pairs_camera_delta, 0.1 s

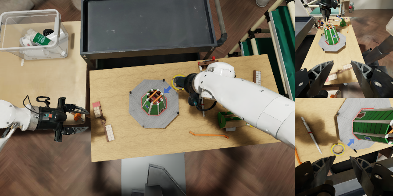R 161 -63 728, -14 -6 99, -97 -18 -15, 39. L -233 83 635, 70 16 69, 2 97 -24, 45. Camera 861, 0 -24 -97

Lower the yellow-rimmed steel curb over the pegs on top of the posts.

R: position x=+20 y=-8 z=+28 rotation rx=+1.1 ry=+0.9 rz=-6.3 grip=+1 | L: rotation rx=-0.1 ry=+0.0 rz=+0.1 grip=+1
